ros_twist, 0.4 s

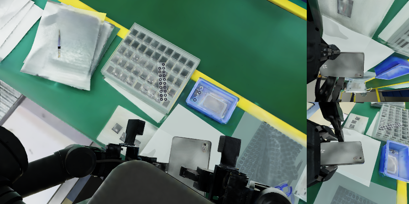R 200 -72 67, 2 34 -94, 33 -89 -31, 86. L 165 13 21, 33 -62 -72, 26 -67 70, 0. Camera 148 44 899, 20 13 -97, 54 -84 0

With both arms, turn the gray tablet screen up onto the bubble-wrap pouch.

right_twist: {linear: {x: -0.002, y: -0.001, z: 0.030}, angular: {x: 0.18, y: 0.07, z: 0.00}}
right_gripper: {position: 0.073}
left_twist: {linear: {x: -0.001, y: -0.001, z: -0.001}, angular: {x: 0.00, y: 0.00, z: 0.00}}
left_gripper: {position: 0.000}
